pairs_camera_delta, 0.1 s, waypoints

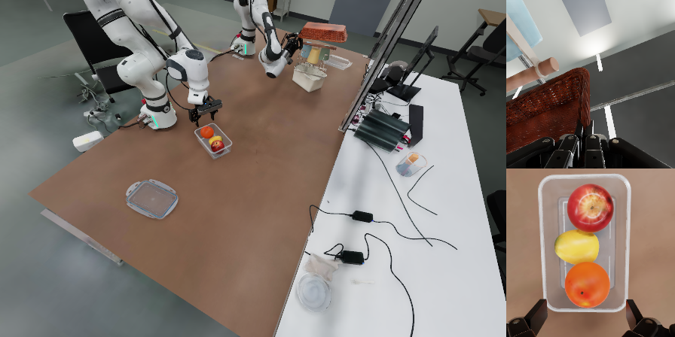R -255 -244 1070, -7 59 81, -78 47 -41, 88. L 311 -891 1321, 54 -84 7, -82 -54 -15, 6. Camera 868, 7 -59 -81

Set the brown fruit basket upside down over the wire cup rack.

R: position x=+0 y=+0 z=+0 rotation rx=+0.4 ry=+0.0 rz=-0.3 grip=+1 | L: position x=-4 y=-9 z=+10 rotation rx=+0.3 ry=-4.0 rz=+0.6 grip=-5
